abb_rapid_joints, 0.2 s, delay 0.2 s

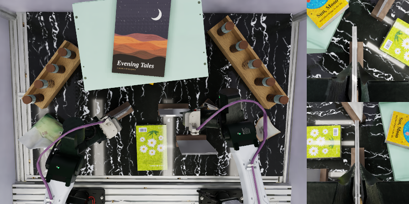R joints 10 114 98 -58 -59 -72, 391 -104 181, -1 87 -49, 100 1 0, 7. L joints -13 91 72 -33 33 34, 371 146 174, 39 -64 -66, -85 -53 1, 6. Camera 516 4 1006, -10 -1 -100, 1 -100 1
T_ROB_R: MoveAbsJ [9.6,113.6,97.7,-58.4,-59.0,-72.2], vmax, fine, tool0;
T_ROB_R: g_MoveTo 6.5;
T_ROB_L: MoveAbsJ [-13.3,91.0,72.3,-33.3,33.0,33.7], vmax, fine, tool0;
T_ROB_L: g_MoveTo 6.4;

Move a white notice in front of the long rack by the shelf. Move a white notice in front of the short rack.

T_ROB_R: MoveAbsJ [9.2,112.8,105.2,-67.2,-58.6,-67.6], vmax, fine, tool0;
T_ROB_R: g_MoveTo 0.0;
T_ROB_L: MoveAbsJ [-12.5,91.5,79.9,-42.9,33.8,35.5], vmax, fine, tool0;
T_ROB_L: g_MoveTo 0.0;
